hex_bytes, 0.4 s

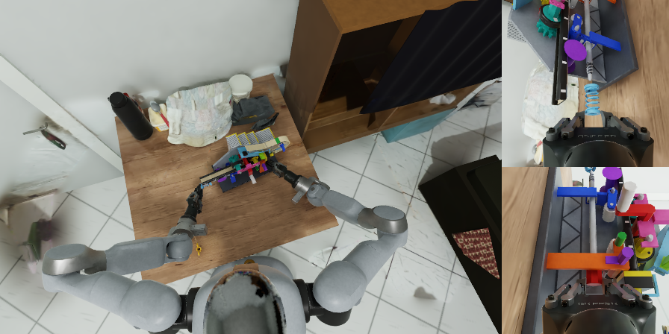R 49 1180 489, -81 -3 59, 1 -100 -4, 24. L -236 1177 350, 14 44 89, 18 87 -46, 27. Camera 1264, -1 93 36, 100 1 0

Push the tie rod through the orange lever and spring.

800800800800800800FFF8797FB8447E580D7D9FFF
